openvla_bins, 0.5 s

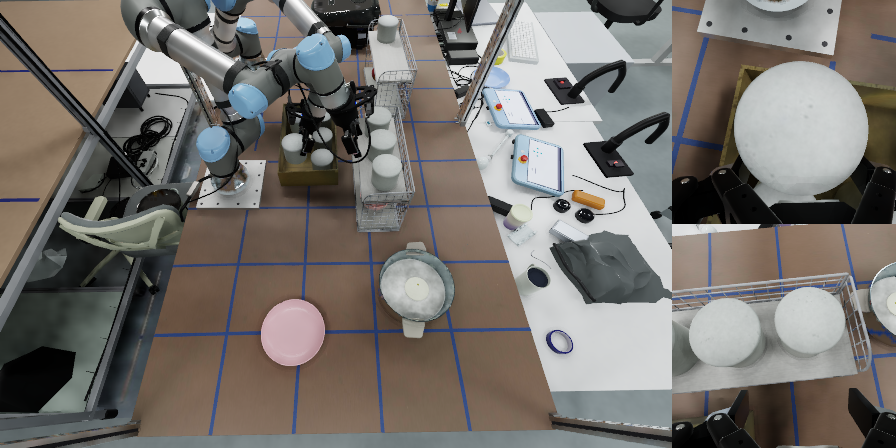R 70 -236 904, 38 48 79, -7 87 -49, 87. L -137 -300 1166, -37 51 78, -19 -86 48, 83. Camera 1008, -1 -49 -87

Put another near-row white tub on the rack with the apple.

128 128 128 128 128 128 255 140 112 117 128 124 121 125
